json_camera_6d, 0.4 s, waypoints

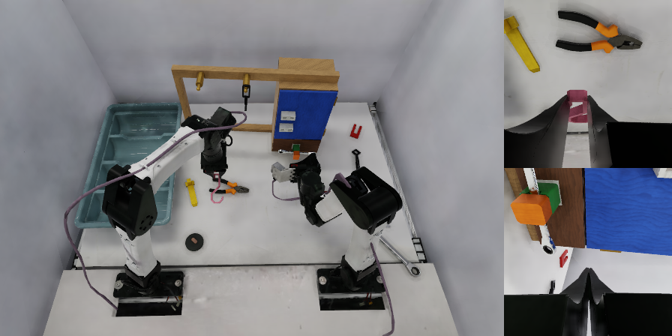R 210 -43 1008, -2 -76 65, 2 -65 -76, 0. L -115 19 930, 0 30 95, 100 -1 1, 21. Camera 942, 1 -53 -85
{"right": {"position": [0.210, -0.043, 1.008], "rotation": [-1.000, 0.006, -0.025, 0.016, -0.645, -0.764], "gripper": 0.000}, "left": {"position": [-0.115, 0.019, 0.930], "rotation": [-0.013, -0.954, 0.300, 1.000, -0.012, 0.007], "gripper": 0.021}}

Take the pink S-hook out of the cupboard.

{"right": {"position": [0.210, -0.043, 1.008], "rotation": [-1.000, 0.006, -0.025, 0.015, -0.646, -0.763], "gripper": 0.000}, "left": {"position": [-0.097, 0.092, 0.966], "rotation": [-0.037, -0.776, 0.630, 0.999, -0.030, 0.022], "gripper": 0.000}}
